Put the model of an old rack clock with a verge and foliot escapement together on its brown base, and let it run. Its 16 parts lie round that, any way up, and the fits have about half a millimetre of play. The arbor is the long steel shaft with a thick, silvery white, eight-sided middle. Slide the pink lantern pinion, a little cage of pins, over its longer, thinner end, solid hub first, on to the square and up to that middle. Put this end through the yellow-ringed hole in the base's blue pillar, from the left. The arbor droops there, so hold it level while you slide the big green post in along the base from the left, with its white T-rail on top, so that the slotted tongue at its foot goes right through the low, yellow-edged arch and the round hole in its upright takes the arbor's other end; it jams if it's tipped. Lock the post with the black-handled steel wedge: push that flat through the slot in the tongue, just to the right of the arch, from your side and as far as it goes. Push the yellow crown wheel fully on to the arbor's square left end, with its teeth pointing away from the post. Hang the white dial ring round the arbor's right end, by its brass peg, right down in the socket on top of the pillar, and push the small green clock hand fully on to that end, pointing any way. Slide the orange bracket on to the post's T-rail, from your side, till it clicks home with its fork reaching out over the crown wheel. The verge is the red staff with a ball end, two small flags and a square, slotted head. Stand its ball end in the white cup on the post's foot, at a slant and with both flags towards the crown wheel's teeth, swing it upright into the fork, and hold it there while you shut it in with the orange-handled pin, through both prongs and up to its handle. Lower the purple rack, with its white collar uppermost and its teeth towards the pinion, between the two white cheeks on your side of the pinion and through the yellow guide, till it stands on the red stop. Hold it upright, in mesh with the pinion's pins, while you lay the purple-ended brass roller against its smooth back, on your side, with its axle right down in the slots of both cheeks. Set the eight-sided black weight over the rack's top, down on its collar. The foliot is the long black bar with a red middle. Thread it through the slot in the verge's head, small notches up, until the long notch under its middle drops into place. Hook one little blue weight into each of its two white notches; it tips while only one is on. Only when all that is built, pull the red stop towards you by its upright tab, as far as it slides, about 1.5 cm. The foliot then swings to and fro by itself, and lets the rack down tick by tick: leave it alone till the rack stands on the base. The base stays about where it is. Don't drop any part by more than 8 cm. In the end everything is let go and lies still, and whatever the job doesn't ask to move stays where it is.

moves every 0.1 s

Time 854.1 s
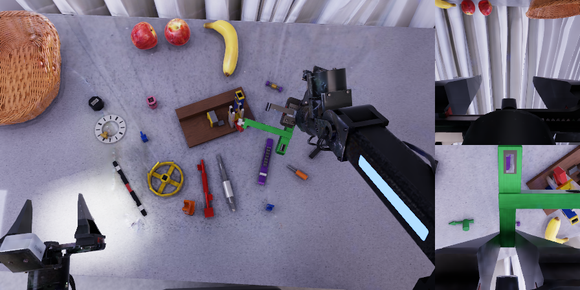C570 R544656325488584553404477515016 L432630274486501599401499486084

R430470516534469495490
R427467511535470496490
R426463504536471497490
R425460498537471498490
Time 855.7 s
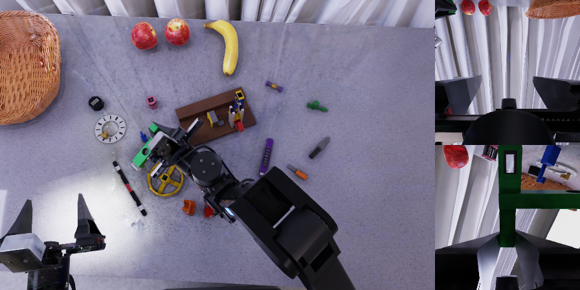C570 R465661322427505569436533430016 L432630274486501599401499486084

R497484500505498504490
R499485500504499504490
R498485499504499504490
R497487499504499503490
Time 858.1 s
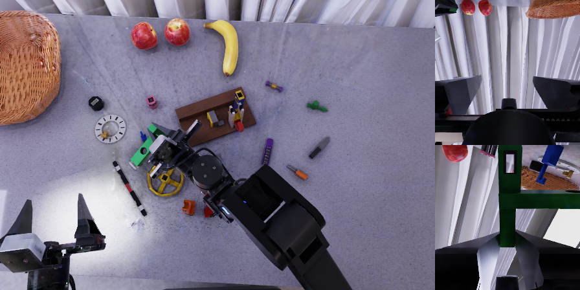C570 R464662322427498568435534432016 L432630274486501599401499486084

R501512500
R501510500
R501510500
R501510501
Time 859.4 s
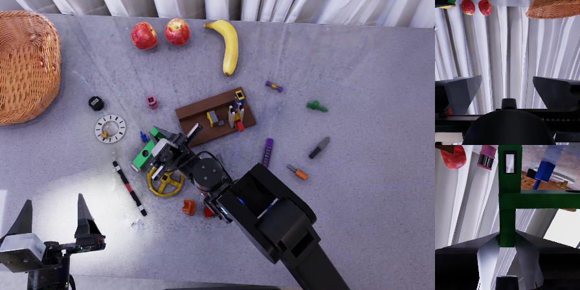C570 R464667322427499568435534431016 L432630274486501599401499486084

hold
hold
R501501501499500500514
R500501501499500500512
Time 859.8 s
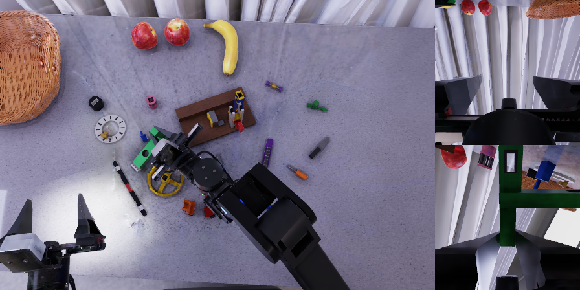C570 R464667322427498568435534432017 L432630274486501599401499486084

R500502500499500500509
R500503499
R500503499
R500503500
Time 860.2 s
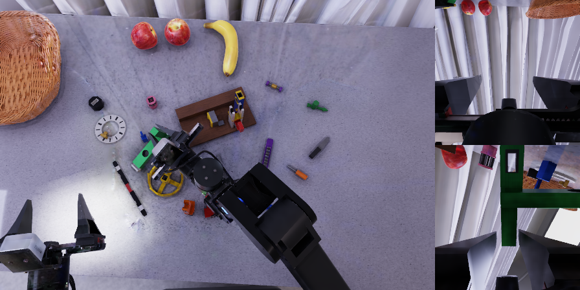C570 R465667322427498568435533432026 L432630274486501599401499486084

R507505492498499499500
R515507484497499499500
R518509486490501497500
R517509493484503496500
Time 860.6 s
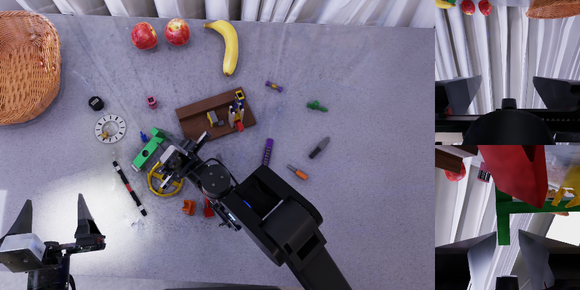C570 R470671317427508568437529428026 L432630274486501599401499486084

R515511497477505493500
R516516498474506491500
R521515494470508490500
R526516488467509488500
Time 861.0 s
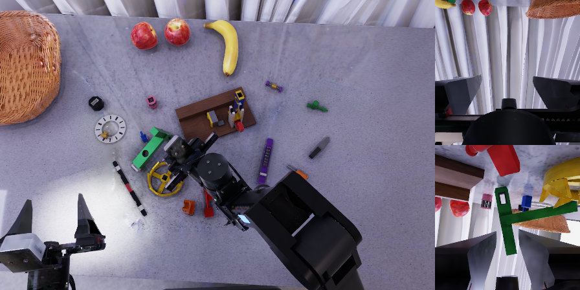C570 R476674315434538565434512426026 L432630274486501599401499486084

R533514481465511487500
R538514474464512486500
R541514470464514485507
R542514468465516484507
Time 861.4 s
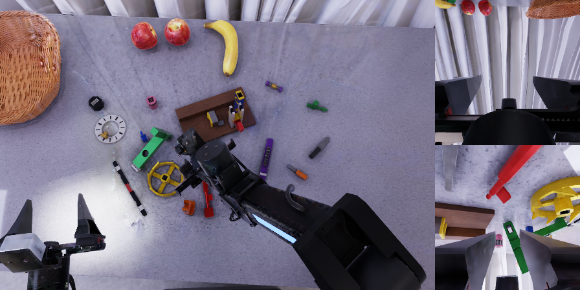C570 R488677306453573549424494436031 L432630274486501599401499486084

R541512468467517483508
R541509468468517483500
R539505470470518482500
R537502472471518481500
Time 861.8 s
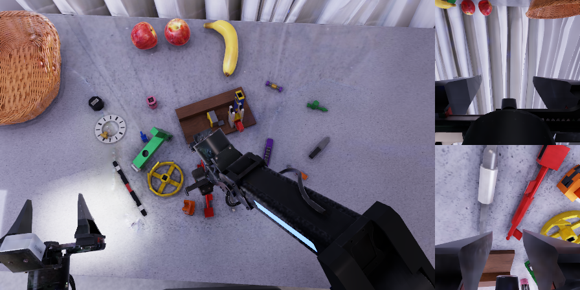C570 R501679296479595524410491457036 L432630274486501599401499486084

R532500475475516482500
R530500477478514483500
R520505486486510489500
R511510493492506493500
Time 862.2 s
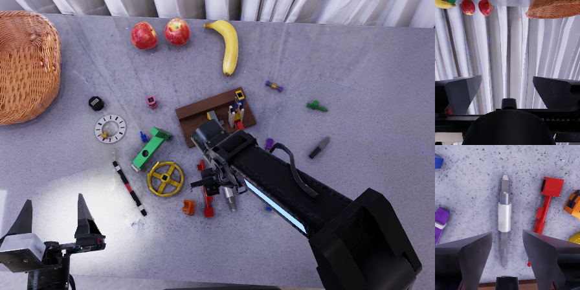C570 R509680290497600503404498472036 L432630274486501599401499486084

R505508498496502496500
R503502500
R503499500
R503500500
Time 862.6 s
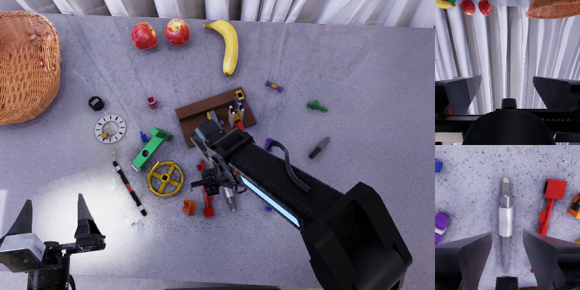C570 R509681290498600501404499474036 L432630274486501599401499486084

R503500500
R503500500
hold
hold
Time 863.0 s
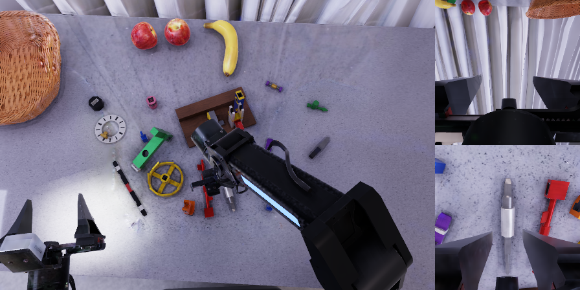C570 R510681290499600501404499474036 L432630274486501599401499486084

hold
hold
R498504502501500501500
R497509504501500502500
R497512503
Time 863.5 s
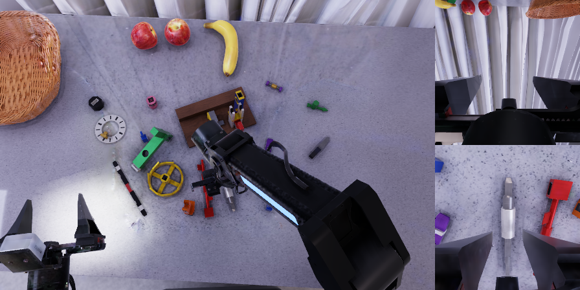C570 R510683291499600501404499473036 L432630274486501599401499486084

R498513502
R498512500
R498511500
R499508499
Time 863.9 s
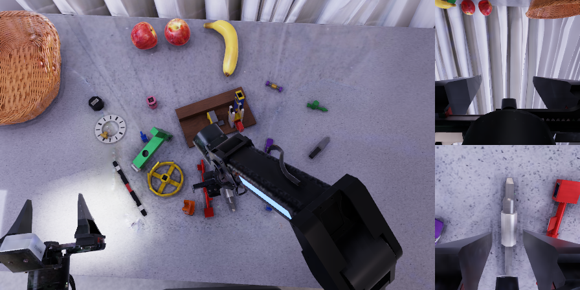C570 R510688291499600501404499473036 L432630274486501599401499486084

R500506498499500500500
R499502499499500500491
R499501500499500500491
R499500500500500501494
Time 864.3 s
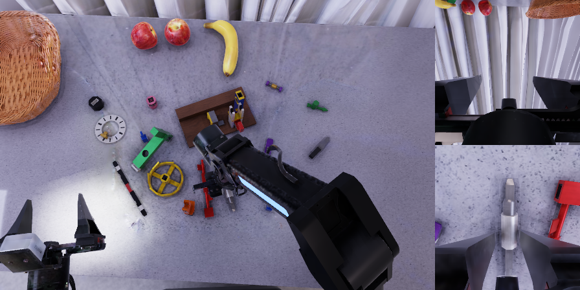C570 R510689290499600501404500473029 L432630274486501599401499486084

hold
hold
R497499500
R498499500500500501479
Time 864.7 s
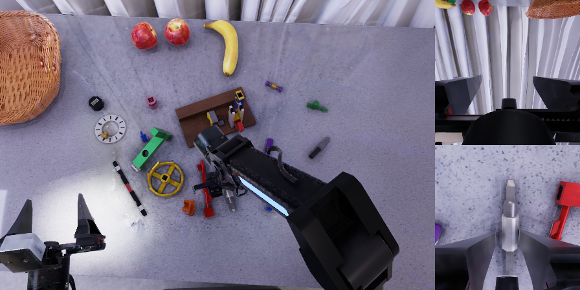C570 R510689290499600500404499473023 L432630274486501599401499486084

R498499500500500501479
R499499500500500500490
R499499500500500500491
R499499500500500500491
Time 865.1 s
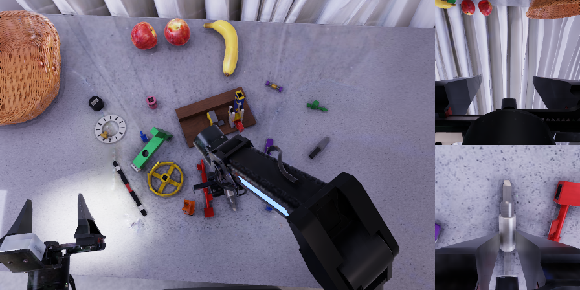C570 R510689290499600500404499473018 L432630274486501599401499486084

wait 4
L501494502491499495500
L502489504483499490500
L505475517477499488500
L508470528473499487500
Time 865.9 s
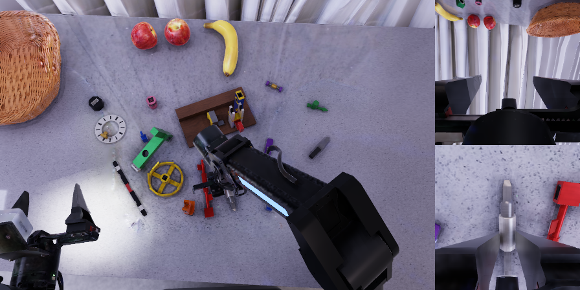C570 R510689290499600500404499473018 L434623278488525596401506486084

L512472544473498488500
L513480554473497489500
L514496560474497491493
L515505561477496492493
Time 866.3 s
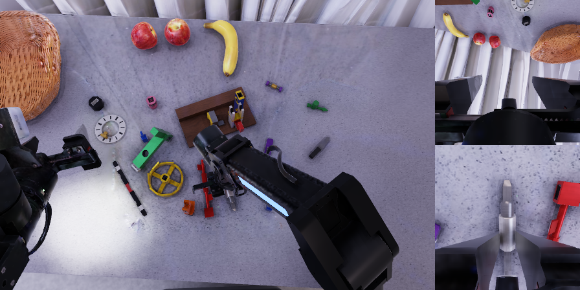C570 R510689290499600500404499473018 L438616300491557582403514479080

L516519559478496494487
L516526558479496495491
L516536553480495497487
L517542549481495498491
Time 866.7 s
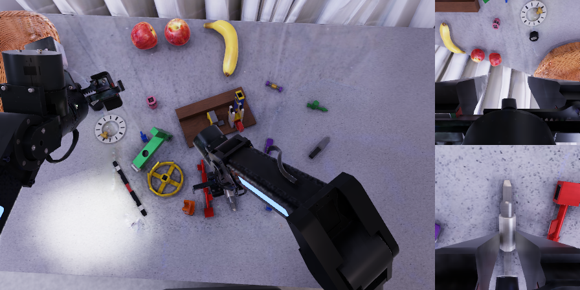C570 R510689290499600500404499473018 L445626322492577564405513471065

L517550543482495498486
L515554539483495499490
L514559532484495500488
L514563528484495500492
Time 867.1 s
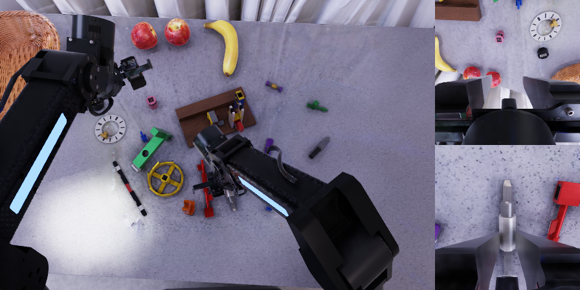C570 R510689290499600500404499473018 L451646338490588546407509464049

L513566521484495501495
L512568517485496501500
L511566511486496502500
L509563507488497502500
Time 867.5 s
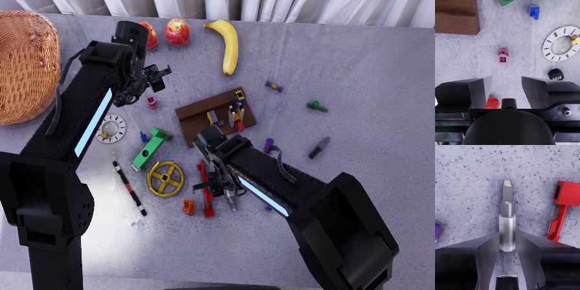C570 R510689290499600500404499473018 L456670345489595530408502460046

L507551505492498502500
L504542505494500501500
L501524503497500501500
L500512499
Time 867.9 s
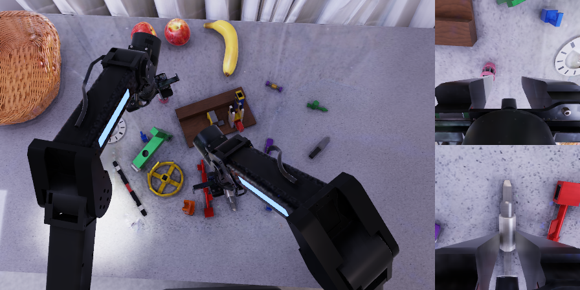C570 R510689290499600500404499473018 L457681347488596525409499459046

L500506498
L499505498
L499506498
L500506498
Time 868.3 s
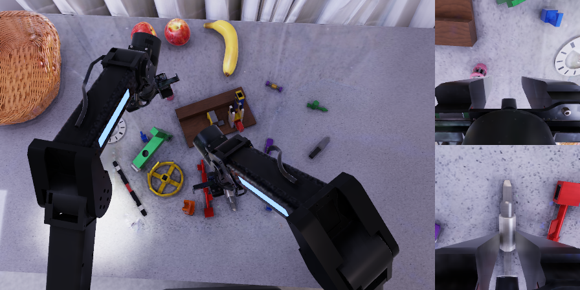C570 R510689290499600500404499473018 L457681346488596525409499459046

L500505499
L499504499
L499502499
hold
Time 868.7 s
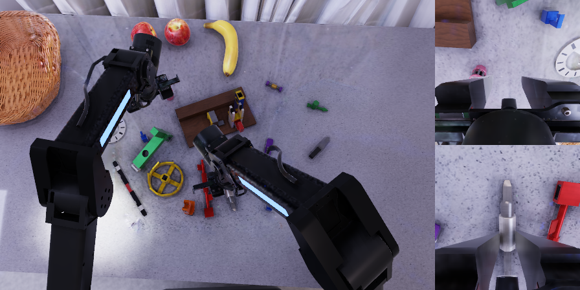C570 R510689290499600500404499473018 L457682346488596524409498460046

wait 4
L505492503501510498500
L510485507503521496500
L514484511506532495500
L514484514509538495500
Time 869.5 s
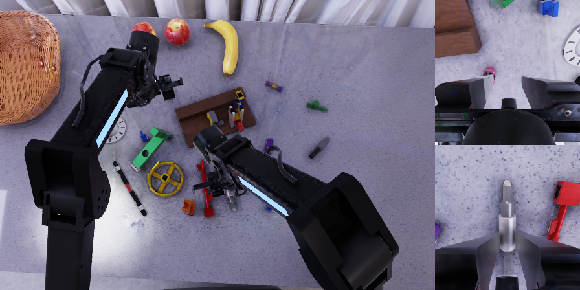C570 R510689290499600500404499473018 L460680348498596528401503484046

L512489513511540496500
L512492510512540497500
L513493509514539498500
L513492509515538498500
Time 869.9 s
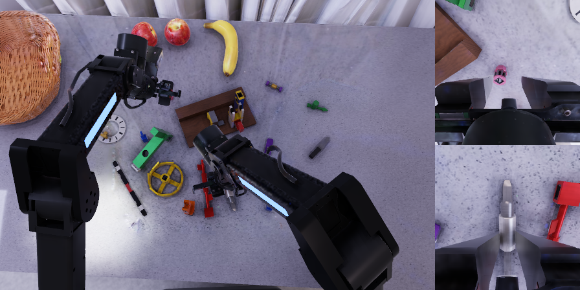C570 R510689290499600500404499473018 L463680350516592536405505531046

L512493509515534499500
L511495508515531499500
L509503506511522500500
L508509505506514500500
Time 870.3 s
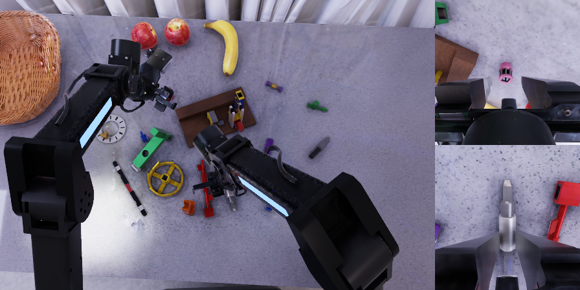C570 R510689290499600500404499473018 L465682353528587540419498559046

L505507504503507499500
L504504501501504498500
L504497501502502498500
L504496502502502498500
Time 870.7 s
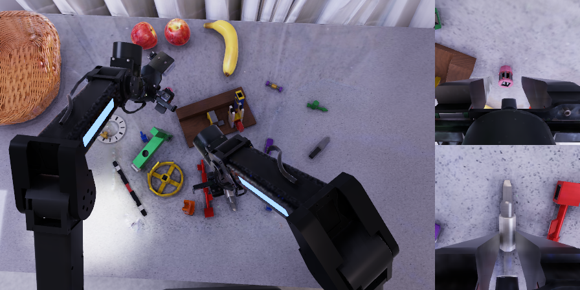C570 R510689290499600500404499473018 L465685353528587540421497561046

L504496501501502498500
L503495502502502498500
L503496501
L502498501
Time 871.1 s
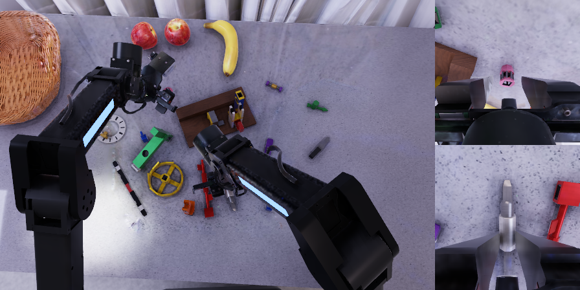C570 R510689290499600500404499473018 L466684353530587540422498562046

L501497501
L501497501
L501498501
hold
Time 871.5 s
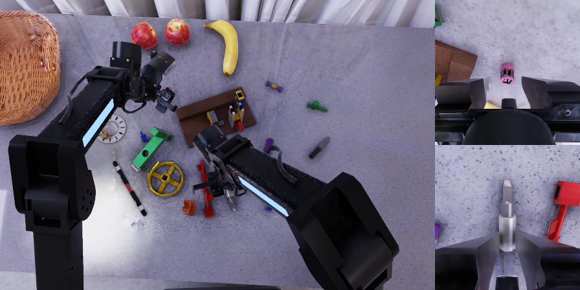C570 R510689290499600500404499473018 L466684353530586541422498563046

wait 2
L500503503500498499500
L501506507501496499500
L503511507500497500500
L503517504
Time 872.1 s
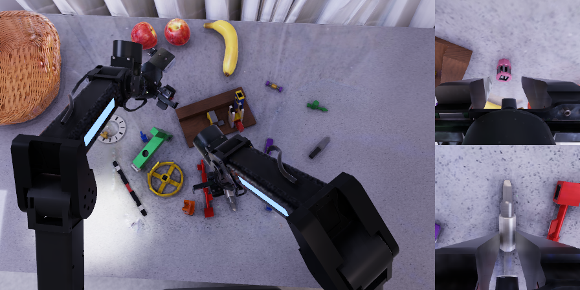C570 R510689290499600500404499473018 L466684356530585543421497561046

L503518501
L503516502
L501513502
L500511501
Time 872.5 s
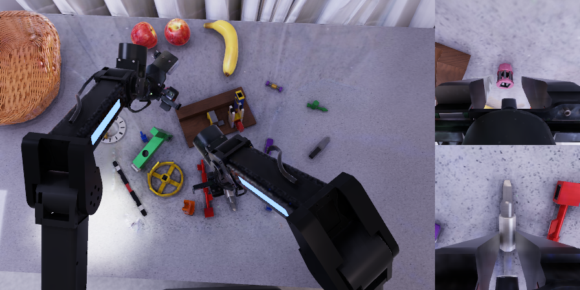C570 R510689290499600500404499473018 L468688357530585543421498561046

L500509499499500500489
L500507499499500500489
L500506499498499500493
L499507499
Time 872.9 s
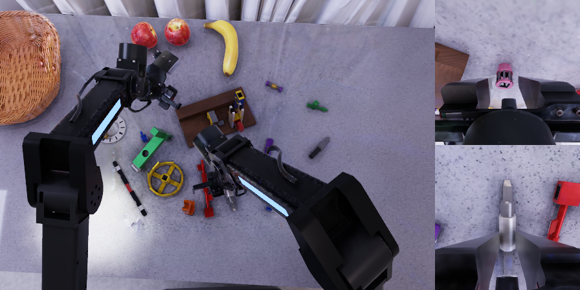C570 R510689290499600500404499473018 L468688357530585543421497561035

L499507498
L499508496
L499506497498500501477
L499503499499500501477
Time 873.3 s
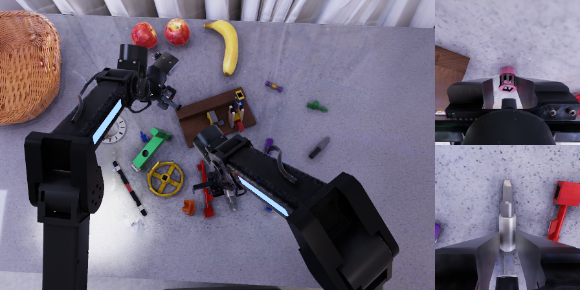C570 R510689290499600500404499473018 L468689357530586542421498561025

L499502500500500501486
L499502500500499500487
L500501500500500500487
hold
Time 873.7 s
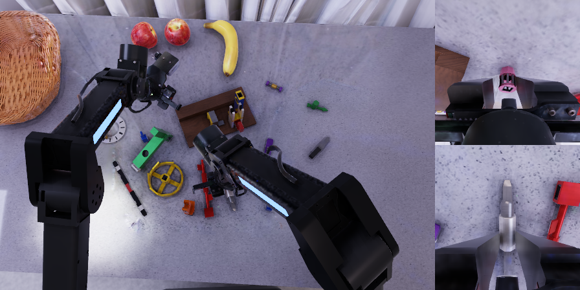C570 R510689290499600500404499473018 L468689357530586542421498561025

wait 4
R497486501500498502490 L502488494499504500490
R493472502501496504490 L505476489498508500490
R489463512510487514490 L513458477502522499490
R487462520518479522490 L522441473509534497490
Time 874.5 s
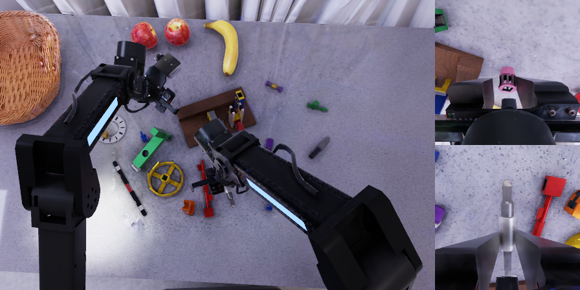C570 R508679292488599506407491465018 L470682351536587535431499572025

R491466524525474525490 L526436466515542494490
R494468526530472524490 L526442459517544494490
R494473526534472520490 L524449452519544493490
R492475530537474518490 L523450451521542492490
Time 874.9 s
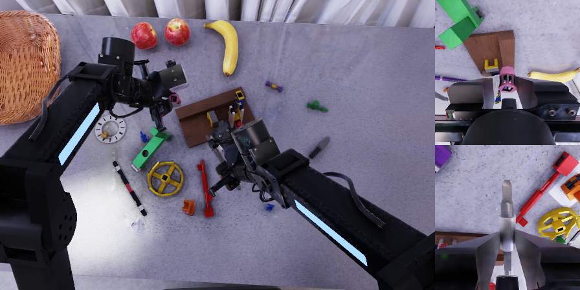C570 R508671300457586529426485434018 L478663336558577526475486596025

R490477532540475514490 L522450450524541490490
R491476533542476512490 L521451450526539488490
R493475531544477508490 L521454449528537487490
R495475529545479506490 L520456450530535486490
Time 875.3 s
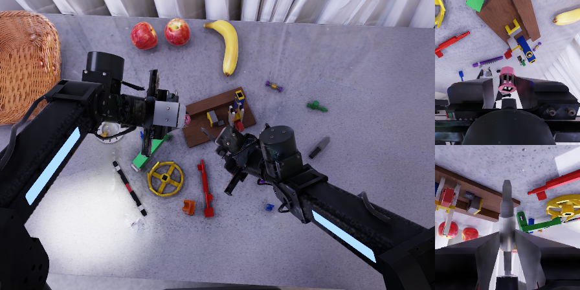C570 R507665310437560549447514416018 L486649318576563516516458589025

R497477522544481503490 L520463455530530486490
R500477518544482501490 L520470458528527486490
R502479511541485499490 L520487471518518490490
R504482506538488498490 L520501481509511494490
